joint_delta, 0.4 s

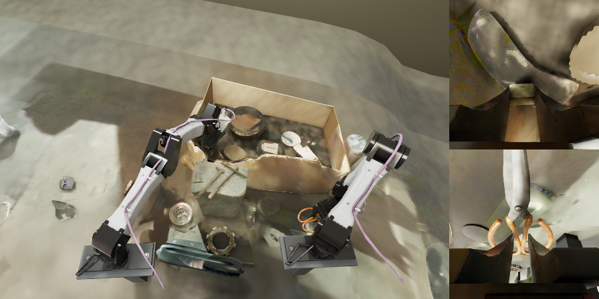R joints -38 140 36 14 -5 33, 170 -403 57, 5 6 -100, -95 -32 -6, 22. L joints -29 171 139 -32 -1 19, 531 30 115, 40 -21 -89, -71 -69 -15, 35. Camera -197 -6 1133, 56 -3 -83, -5 -100 0

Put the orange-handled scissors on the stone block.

R536312452364505526478 L500500500500500500514
